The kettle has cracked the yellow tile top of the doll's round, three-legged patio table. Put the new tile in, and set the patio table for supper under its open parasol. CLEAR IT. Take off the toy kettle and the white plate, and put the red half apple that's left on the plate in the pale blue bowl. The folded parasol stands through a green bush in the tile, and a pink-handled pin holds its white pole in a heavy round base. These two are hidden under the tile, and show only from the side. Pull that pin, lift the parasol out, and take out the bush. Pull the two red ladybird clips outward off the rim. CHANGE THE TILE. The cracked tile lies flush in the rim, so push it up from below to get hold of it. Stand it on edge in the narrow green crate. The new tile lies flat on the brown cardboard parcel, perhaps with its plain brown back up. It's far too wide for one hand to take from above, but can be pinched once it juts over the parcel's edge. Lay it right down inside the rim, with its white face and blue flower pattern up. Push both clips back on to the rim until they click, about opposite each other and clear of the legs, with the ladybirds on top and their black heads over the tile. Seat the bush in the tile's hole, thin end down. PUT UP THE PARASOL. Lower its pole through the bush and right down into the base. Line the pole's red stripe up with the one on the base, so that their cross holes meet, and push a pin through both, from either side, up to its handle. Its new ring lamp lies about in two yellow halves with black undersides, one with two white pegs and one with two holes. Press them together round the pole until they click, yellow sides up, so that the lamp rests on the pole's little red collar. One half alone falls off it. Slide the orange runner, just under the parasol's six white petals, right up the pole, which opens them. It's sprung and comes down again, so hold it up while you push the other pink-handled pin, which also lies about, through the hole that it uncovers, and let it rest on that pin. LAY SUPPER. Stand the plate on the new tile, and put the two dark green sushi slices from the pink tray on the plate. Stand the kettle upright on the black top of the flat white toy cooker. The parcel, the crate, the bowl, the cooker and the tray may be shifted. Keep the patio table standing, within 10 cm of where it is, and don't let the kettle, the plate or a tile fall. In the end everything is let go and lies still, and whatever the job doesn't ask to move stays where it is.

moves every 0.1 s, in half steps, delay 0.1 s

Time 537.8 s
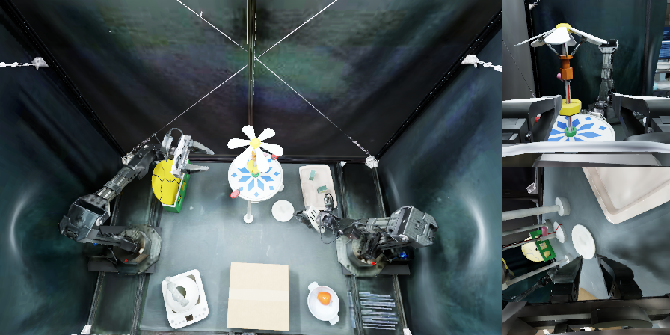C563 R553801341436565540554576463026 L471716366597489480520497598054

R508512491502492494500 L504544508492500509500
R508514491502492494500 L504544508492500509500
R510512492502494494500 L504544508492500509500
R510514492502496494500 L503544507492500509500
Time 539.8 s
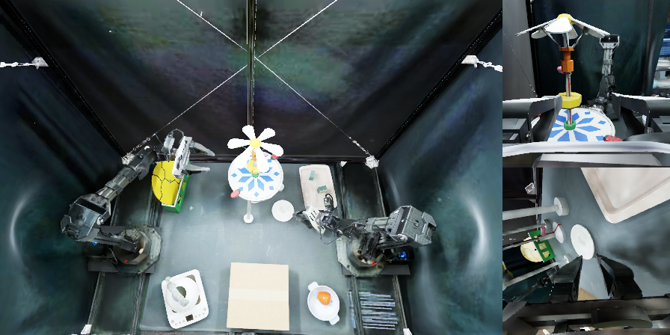C563 R553802341436566539554575463026 L472719366598491481519499598054

R511512495502496494500 L502518501
R511510495503496495500 L502518501
R508510496503494495500 L501518503
R509510494503492495500 L501516503
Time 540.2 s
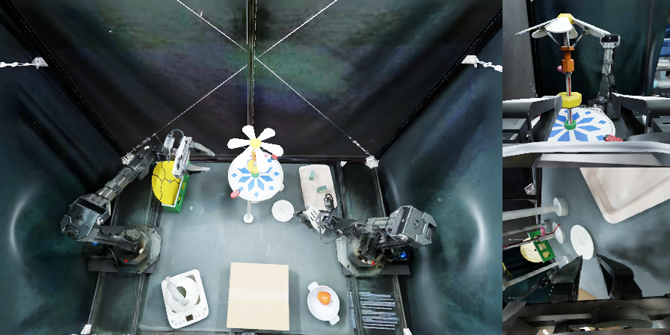C563 R553802341436566540554575462026 L472719366598491481519499598054

R509510494503492495500 L502518501
R509510494502494497500 L502518501
R509510494502496497500 L502518501
R511512495502496494500 L502518501
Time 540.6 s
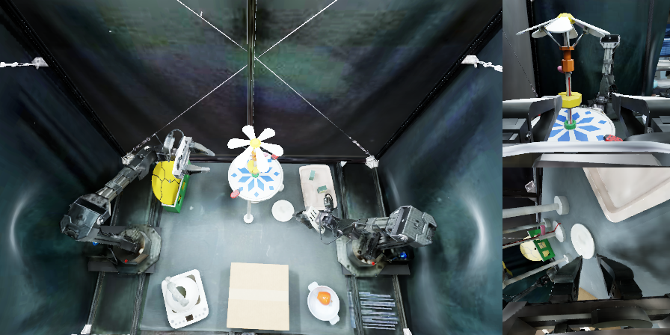C563 R553802341435565539554576463026 L472719366598491481519499598054

R513514494502494494500 L502518504
R512514493502494494500 L501516503
R511512495502494494500 L502516501
R511512495502496494500 L501516503
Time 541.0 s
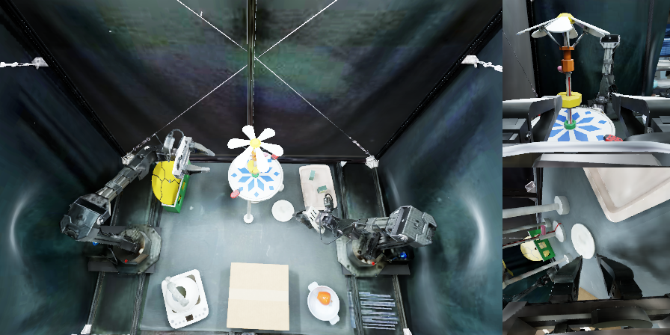C563 R553802341435565539554576463026 L472719366598491481519499598054

R511512495502496494500 L501518503
R511512495503494495500 L501516503
R509510494503494495500 L502514504
R511512495503494495500 L502510501
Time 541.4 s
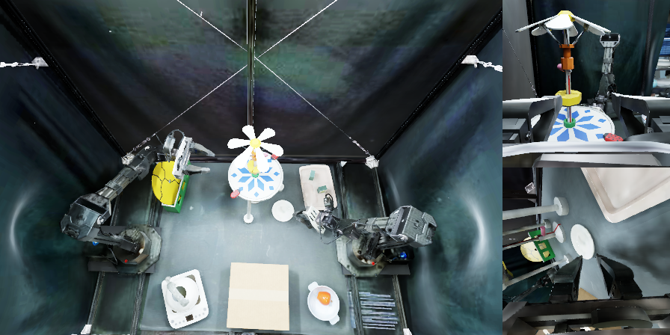C563 R553802341436566539554575463026 L472720366598491481519500598054

R512512493502494494500 L502508501
R512512493502494494500 L502508501
R512512493502494494488 L502508501
R511512495503494495488 L501508503
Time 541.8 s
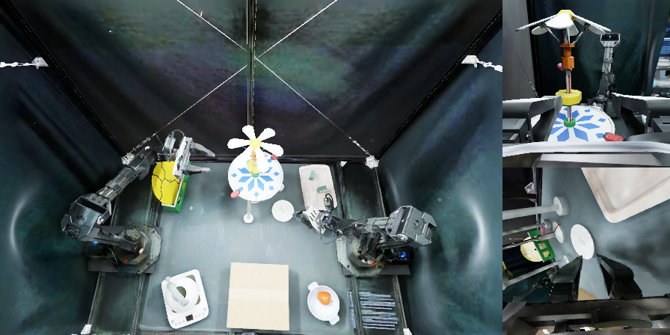C563 R553802341436566539554575463023 L472721366598492481519500598054

R509514497503494495493 L501506503
R509518497503494495500 L502504501
R510522499503494495500
R509526501503494495500
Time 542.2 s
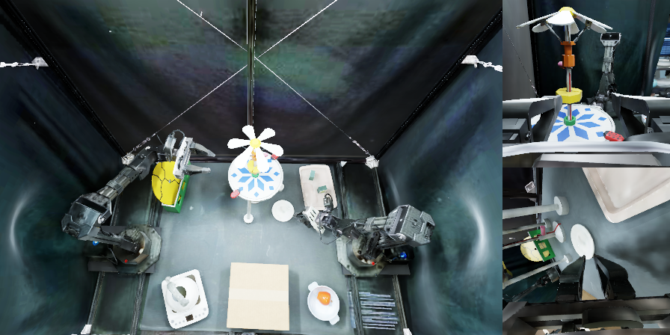C563 R553802341435565539554576464014 L472721367598492481519501598054

R509522501503494495500
R509522501502496497500
R510524499501496496500
R510520499501496496500
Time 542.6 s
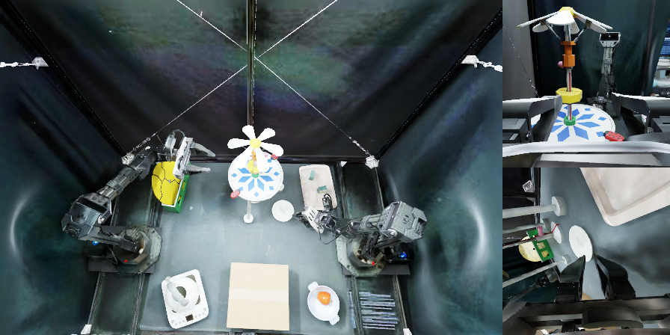C563 R552805342435565539554576465014 L472721367598492481519501598054

R509520497502496494500
R509522497502496497500
R511524495502494497500
R509524494503494495500
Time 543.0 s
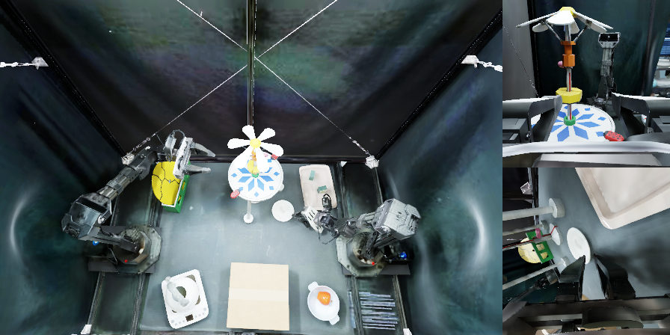C563 R552807343435565540554576464014 L472721367598492481519501598054

R512524493502494494500
R510524492502494494500
R510524492501494496500
R514526490500494493500
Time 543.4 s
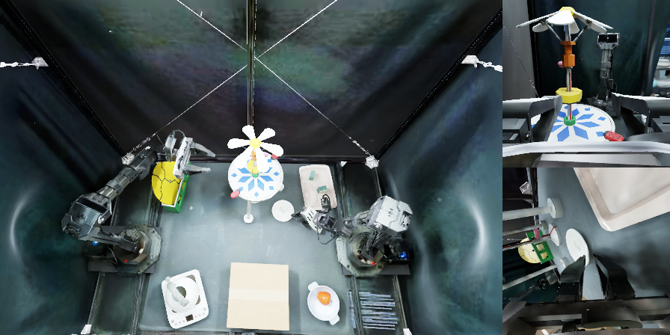C563 R552808343434564541553577465013 L472721367598492481519501598054

R500500500500500500500
R500500500
R503504495
R506506492
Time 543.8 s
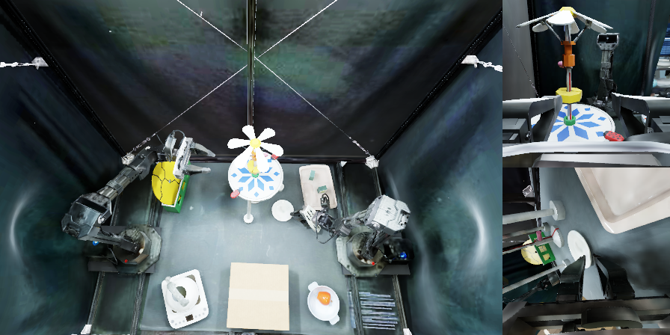C563 R551808345435563542551578464013 L472721367598492481519501598054

R507506490501494498500
R507506490501494498500
R508508488502494497500
R509510489501494496500
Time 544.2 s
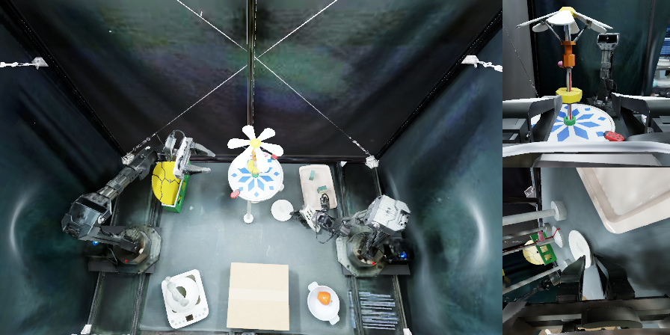C563 R550807345434562543550578463013 L472721367598492481519501598054

R511510488501492496500
R511510488501494496500
R511510491501494496500
R513510492501494496500
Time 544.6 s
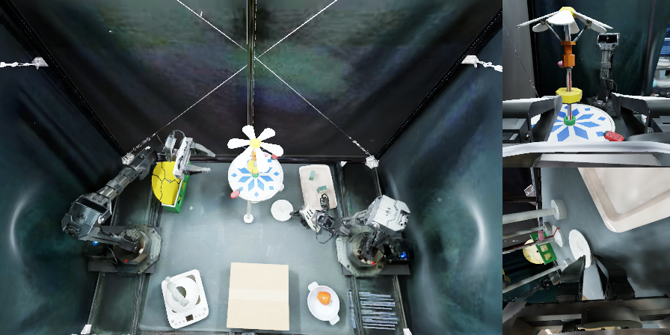C563 R550807345434562542550579464013 L472721367598492481519501598054

R511510491502494494500
R511514491500494493500
R510516492500492493500
R507516493501492491500
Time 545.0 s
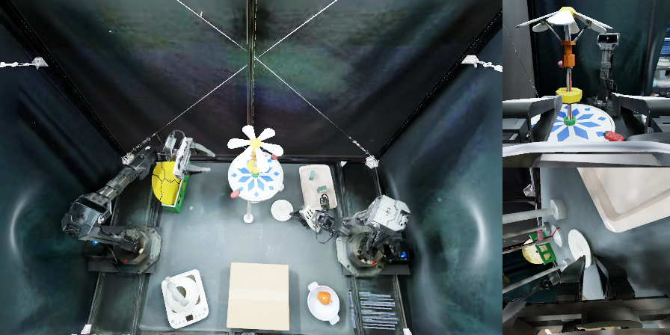C563 R550808344434562542551578464013 L472721367598492481519501598054

R506518494499492490500
R503516495499492490500
R505516496500492493500
R506516494500494493500
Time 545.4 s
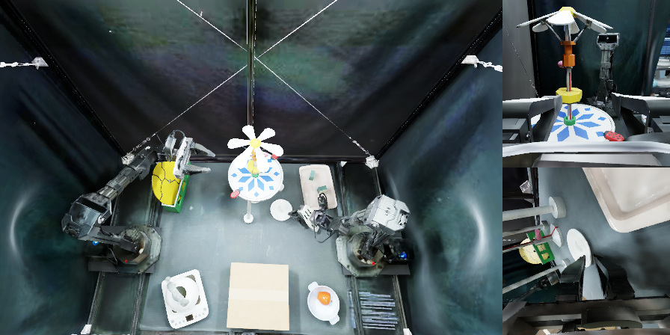C563 R548808345434564540553577464013 L472721367598492481519501598054

R508514496500494493500
R510516492500494493500
R513516492500494493500
R514516490500494493500
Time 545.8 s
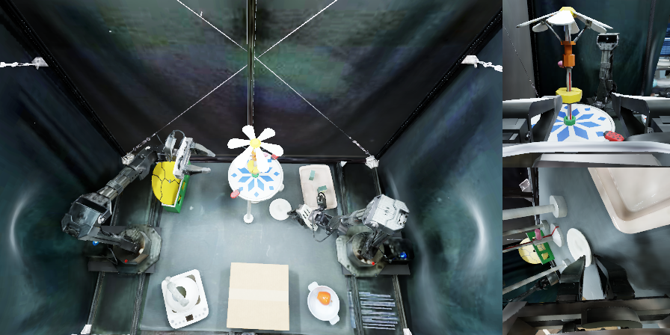C563 R547808345434564540553577465013 L472721367598492481519501598054

R516516491500496493500
R514514493500496493500
R514514493500496493500
R514516490500494493500
R515516488500494493500
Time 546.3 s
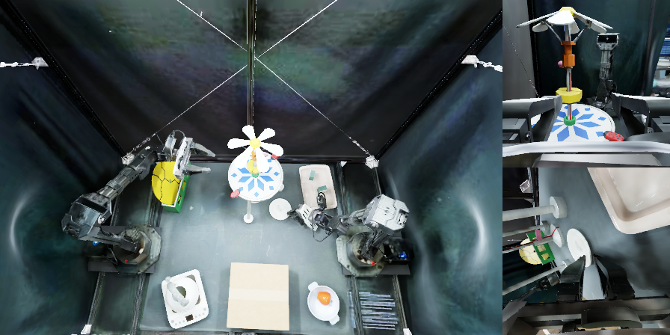C563 R547808345434564540553577464013 L472721367598492481519501598054

R514516490502494494500
R517516489500494493500
R517516489500494493500
R514516490500494493500
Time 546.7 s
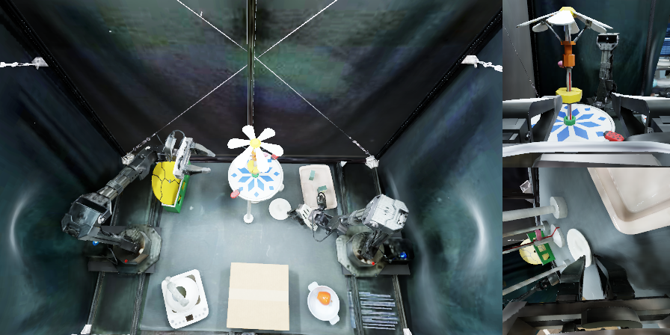C563 R547808346434563541552577464013 L472721367598492481519501598054

R514514490500494493500
R514514490500494493500
R517516489500494493487
R517516489500494493487
R514514490502494494500
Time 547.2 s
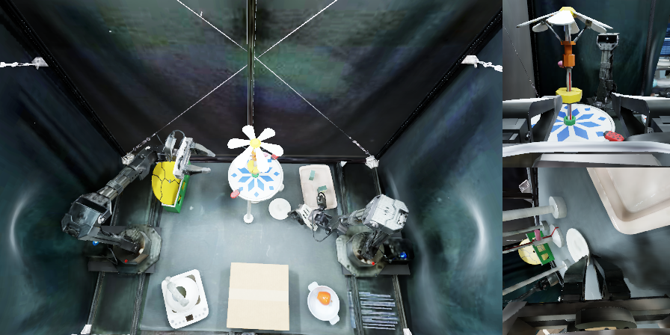C563 R547808345434564540553577464006 L472721367598492481519501598054

R516514491500494493500
R514514490500494493500
R517516489500494493496
R516514491502494494496
R514514490502494494496
R516512491502494494496
R517512489500494493496
R515512488500494493496
R518504488500494493496
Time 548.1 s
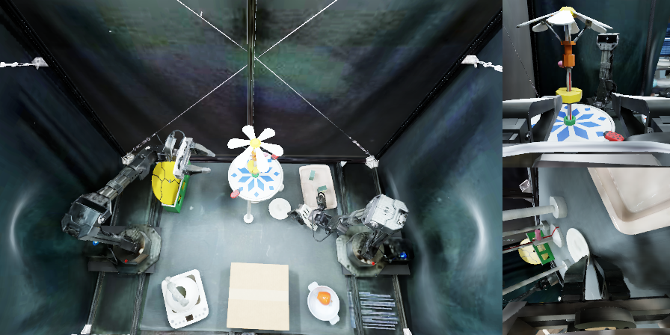C563 R547808346434564540553577464005 L472721367598492481519501598054

R518496488502494494496
R519486486501494496496
R522478486501494496496
R523478487502496494496
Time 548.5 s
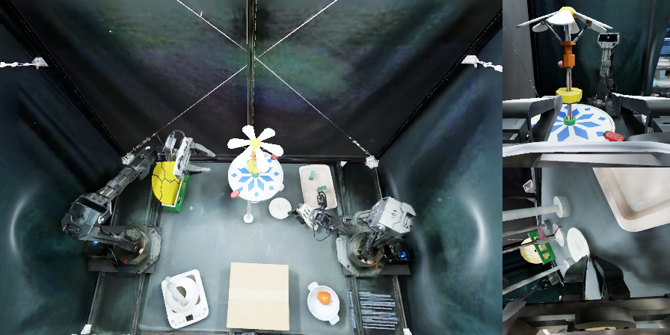C563 R547805345434564540553577464005 L472721367598492481519501598054

R526484486500496493496
R523496487502494494496
R521504487502494494496
R518510491500494493496
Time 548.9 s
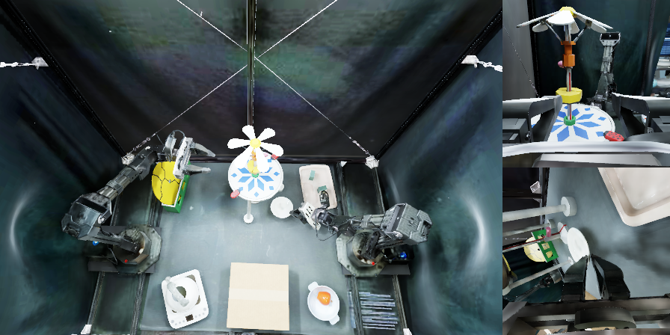C563 R548800344434564540553577464005 L472721367598492481519501598054

R517512492502496494496
R514512493502496494496
R514512493502494494496
R514514493502494494496
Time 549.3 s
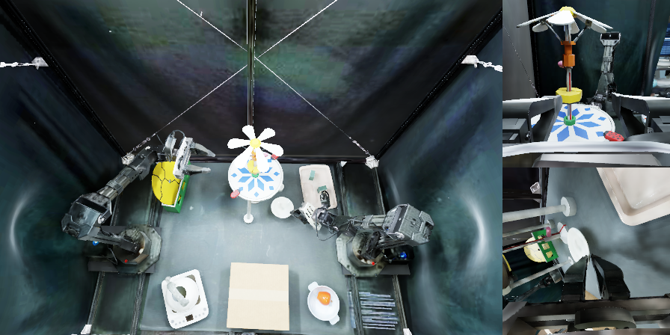C563 R549800344435564540553577463005 L472721367598492481519501598054

R514512493503494495496
R514512493503496495496
R514512493502496494496
R514514493502494494496
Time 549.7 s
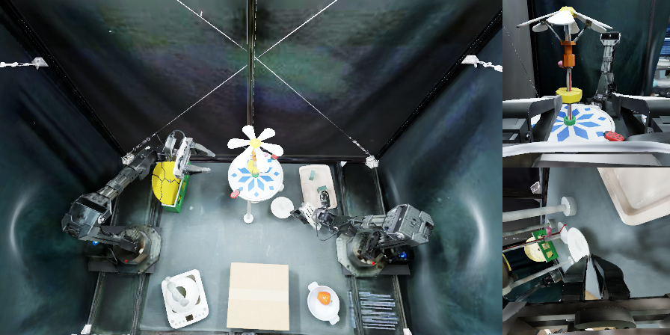C563 R549800344435564540553577464005 L472721367598492481519501598054

R514514490502492494496
R514514493502494494496
R514514493502496494496
R513512494503496495496
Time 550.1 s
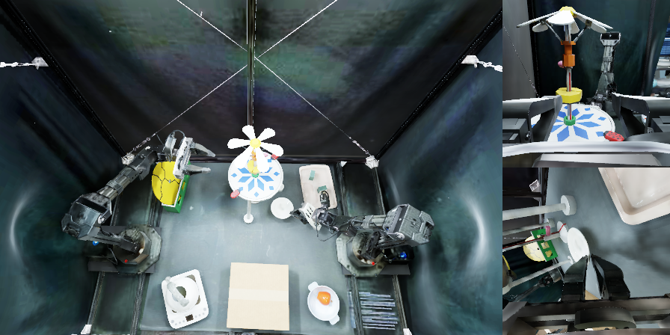C563 R549800344434564539553577464005 L472721367598492481519501598054

R514514493502494494496
R514514493502494494496
R514514493502494494496
R516514494502496494496
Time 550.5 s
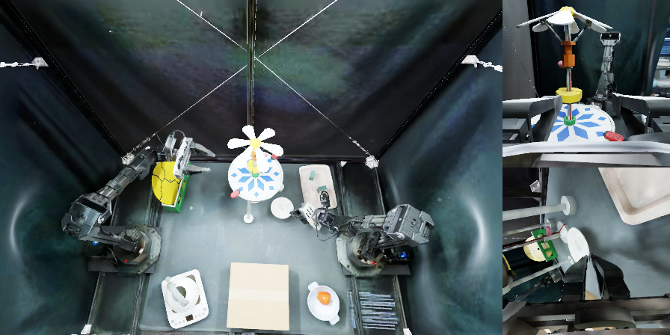C563 R549800344434564539553577464005 L472721367598492481519501598054

R516514494502496494496
R516514494502496494496
R516514494502496494496
R514514493502494494496
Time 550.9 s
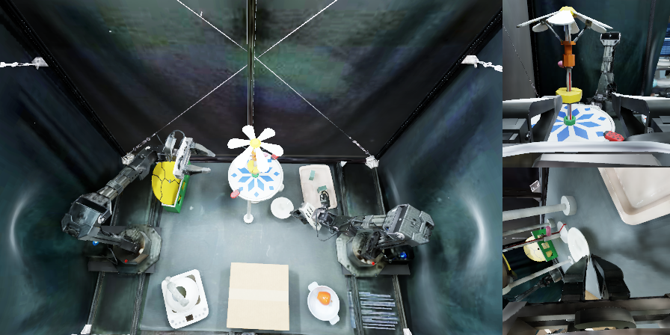C563 R549800344434564540553577464005 L472721367598492481519501598054

R514514493502494494496
R514514493502494494496
R516514494502496494496
R515514496502496494496
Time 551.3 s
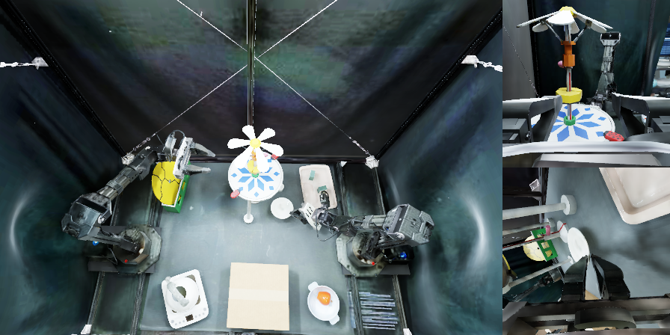C563 R549800344434564539553577464005 L472721367598492481519501598054

R515514496502496494496
R516506491502496494496
R516498491502494494496
R513476487503494495496
R510458485502494497496
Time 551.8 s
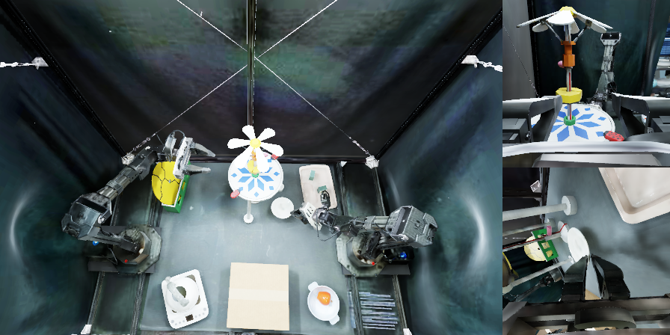C563 R549798344434564539553576464005 L472721367598492481519501598054

R514440478502492497496
R517430475502490497496
R523424472503490495496
R526424472504488493497
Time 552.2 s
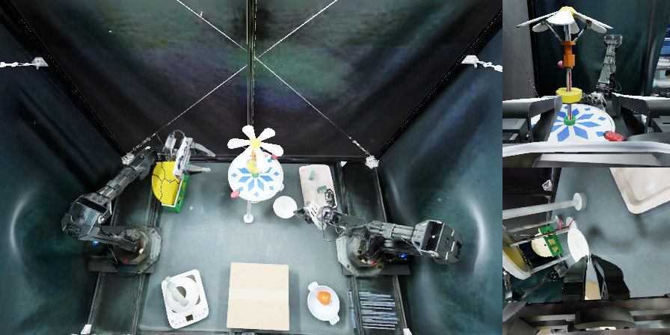C563 R551786340433564538552577463005 L472721367598492481519501598054

R528424473504488493496
R529422474501492496497
R530424479502494494497
R529422481504494493497
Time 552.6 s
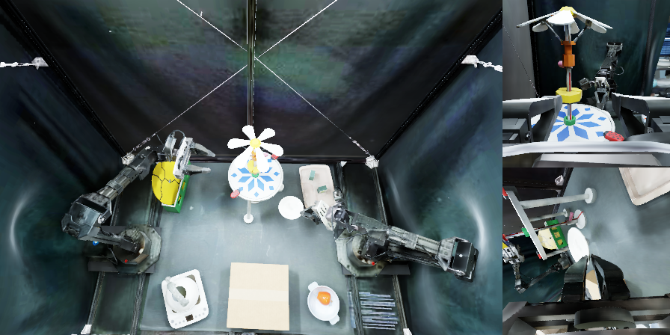C563 R555770335431564535553577465005 L472721367598492481519501598054

R524420489504496493497
R519420496506496492497
R504424512507500493497
R493428524508502491497
